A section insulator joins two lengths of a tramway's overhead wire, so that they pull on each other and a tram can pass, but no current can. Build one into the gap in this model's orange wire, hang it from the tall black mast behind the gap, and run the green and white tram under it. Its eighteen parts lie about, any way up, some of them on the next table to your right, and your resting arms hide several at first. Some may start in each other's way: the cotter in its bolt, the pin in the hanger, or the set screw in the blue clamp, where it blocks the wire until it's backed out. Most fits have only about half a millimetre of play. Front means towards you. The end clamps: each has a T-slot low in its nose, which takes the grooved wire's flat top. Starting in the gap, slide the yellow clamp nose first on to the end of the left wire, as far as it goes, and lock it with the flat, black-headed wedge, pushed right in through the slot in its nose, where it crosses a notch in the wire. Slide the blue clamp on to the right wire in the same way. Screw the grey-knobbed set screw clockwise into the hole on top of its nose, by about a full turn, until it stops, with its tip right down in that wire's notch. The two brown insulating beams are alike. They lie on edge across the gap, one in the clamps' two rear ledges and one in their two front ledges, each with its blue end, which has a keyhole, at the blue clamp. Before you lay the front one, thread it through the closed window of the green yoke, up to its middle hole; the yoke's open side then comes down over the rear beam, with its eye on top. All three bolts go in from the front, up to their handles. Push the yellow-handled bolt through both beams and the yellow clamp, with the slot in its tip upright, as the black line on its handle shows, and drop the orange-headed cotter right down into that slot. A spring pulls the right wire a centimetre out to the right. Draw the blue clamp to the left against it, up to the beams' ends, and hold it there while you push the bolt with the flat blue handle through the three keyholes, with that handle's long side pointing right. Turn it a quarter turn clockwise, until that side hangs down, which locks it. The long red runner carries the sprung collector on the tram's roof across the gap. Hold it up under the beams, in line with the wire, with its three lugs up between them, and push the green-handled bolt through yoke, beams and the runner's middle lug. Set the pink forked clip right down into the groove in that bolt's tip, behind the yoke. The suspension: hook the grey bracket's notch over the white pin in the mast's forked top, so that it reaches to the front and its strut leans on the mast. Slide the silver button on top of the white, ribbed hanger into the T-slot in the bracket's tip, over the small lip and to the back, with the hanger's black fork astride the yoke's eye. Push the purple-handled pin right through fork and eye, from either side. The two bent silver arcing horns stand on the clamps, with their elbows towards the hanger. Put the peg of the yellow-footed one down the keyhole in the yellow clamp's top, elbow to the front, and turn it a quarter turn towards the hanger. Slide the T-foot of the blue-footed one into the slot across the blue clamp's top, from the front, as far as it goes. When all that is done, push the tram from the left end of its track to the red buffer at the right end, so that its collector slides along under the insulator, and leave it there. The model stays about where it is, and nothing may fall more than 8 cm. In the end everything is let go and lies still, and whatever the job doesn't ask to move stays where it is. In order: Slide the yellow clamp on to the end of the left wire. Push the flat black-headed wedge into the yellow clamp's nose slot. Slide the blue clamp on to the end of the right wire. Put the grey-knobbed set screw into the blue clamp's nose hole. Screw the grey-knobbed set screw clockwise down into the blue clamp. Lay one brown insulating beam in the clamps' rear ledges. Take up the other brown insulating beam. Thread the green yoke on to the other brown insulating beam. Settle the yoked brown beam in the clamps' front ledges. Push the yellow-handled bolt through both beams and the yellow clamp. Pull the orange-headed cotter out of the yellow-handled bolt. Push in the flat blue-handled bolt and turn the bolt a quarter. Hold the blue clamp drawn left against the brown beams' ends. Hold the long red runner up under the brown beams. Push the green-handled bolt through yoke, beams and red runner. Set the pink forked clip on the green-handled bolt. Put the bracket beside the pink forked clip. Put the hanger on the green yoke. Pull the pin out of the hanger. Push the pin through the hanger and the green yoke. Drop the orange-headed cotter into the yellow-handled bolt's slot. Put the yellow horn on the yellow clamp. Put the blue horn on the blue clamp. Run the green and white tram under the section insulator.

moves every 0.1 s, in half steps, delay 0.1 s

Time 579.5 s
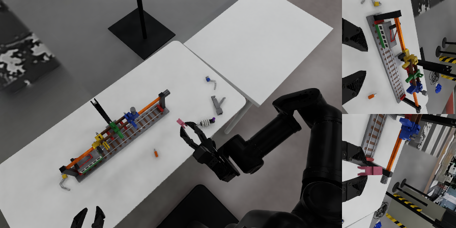C567 R508714324447530579569461561017e605653312 L427701244496558582598486515034e444642111

R477478426516484495490 L506498515501496478500
R474478426516484495490e499556477 L505498512501494478500
R472478430518484496490 L507498513500494475500
R473480437517488498490 L507498513501496478500
R468482437518486496490e495568463 L506498515501496478500
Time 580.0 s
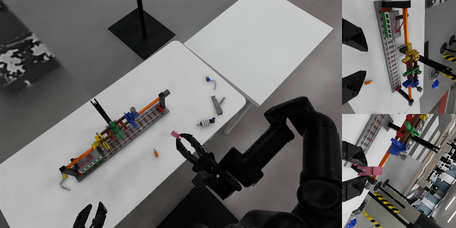C567 R501708309438518576559447561017e602663309 L429700248505557582592466519034e440639115

R464482437519486494490 L508498514501496473500
R466484445516488495490 L507498513501496478500
R461484447517486498490 L504498514501494478500
R455486445521484495490 L510498515501494473500
R461490451518486496490e472540476 L508502511499496477500
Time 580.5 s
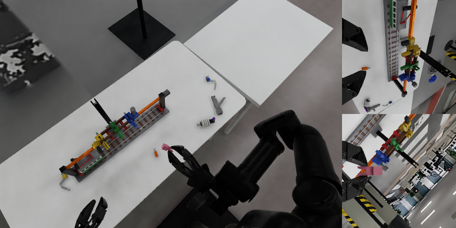C567 R492703295430507571550434556017e597676302 L432699251513554583582447522034e436635119

R455490457518486496490e474540472 L506504510499496477500
R449496456522486494490 L508502514500496475500
R452496462518486496490 L506502510501496478500
R449500465518486496490 L506502510499496477500
R439502466522484494490e462524482 L508502511500494475500
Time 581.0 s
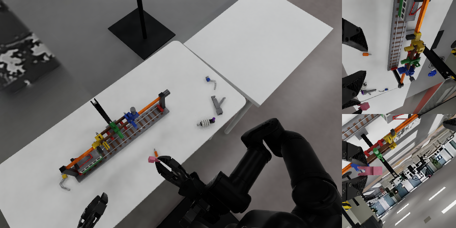C567 R480700285422498562541423549017e587683298 L434699255522550584568431524034e432631124

R440502467519486494490e469524478 L508502511500496479500
R445512479516488495490 L508504511499496477500
R433512481518486496490 L508500514500496475500
R433512486521486495490 L506502510499496477500
R433512488518488496490e453496502 L508502511500494475500
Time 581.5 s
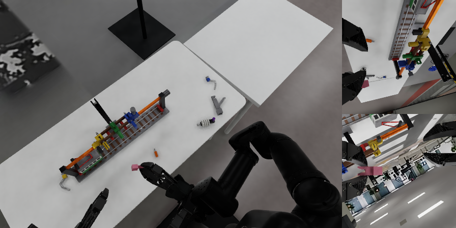C567 R464701279414491551532414539017e576685297 L437698258529545585551418526034e429629130

R439514494515490497490e459496500 L508502514500494475500
R453514495511492497490 L508504511498496478500
R462512498508492498490 L508506518500496479500
R470510497507494499490 L513506523500496479500
R480506498505496498490 L509508516499498486500
